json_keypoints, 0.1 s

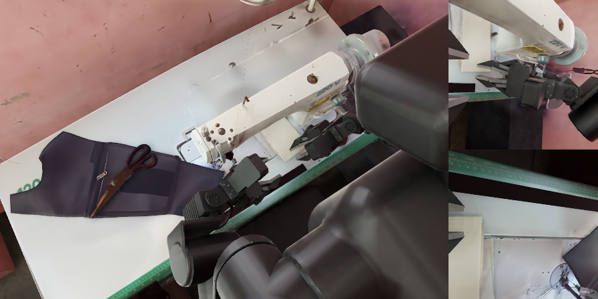R 202 -84 42, 16 48 -86, 97 5 22, 24. L 180 59 192, 6 -84 -54, -100 -7 0, 41. Camera 83 240 939, 25 -15 -96, -53 -85 0
{"right": {"points": [182.0, -141.8, 144.7, 180.4, -84.9, 36.8, 222.9, -82.6, 46.2]}, "left": {"points": [172.5, 159.7, 256.7, 149.1, 57.0, 191.7, 210.2, 61.3, 191.6]}}

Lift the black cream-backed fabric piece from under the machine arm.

{"right": {"points": [184.5, -140.8, 126.3, 181.1, -84.4, 18.1, 224.4, -81.3, 27.5]}, "left": {"points": [172.7, 159.8, 256.6, 149.5, 57.0, 191.7, 210.0, 61.3, 191.5]}}
